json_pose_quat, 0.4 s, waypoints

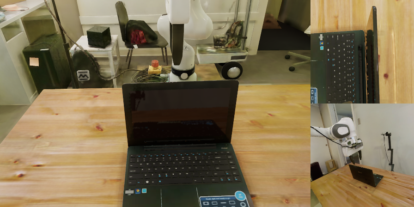R 554 -91 279, 13 -1 -99, -99 2 -13, 79. Camera 1073 -139 500, -82 -1 -57, 1 100 -3
{"arm": {"position": [0.554, -0.091, 0.279], "rotation": [0.042, -0.700, 0.711, -0.051], "gripper": 0.079}}

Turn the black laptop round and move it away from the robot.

{"arm": {"position": [0.557, -0.091, 0.281], "rotation": [0.049, -0.699, 0.712, -0.048], "gripper": 0.080}}
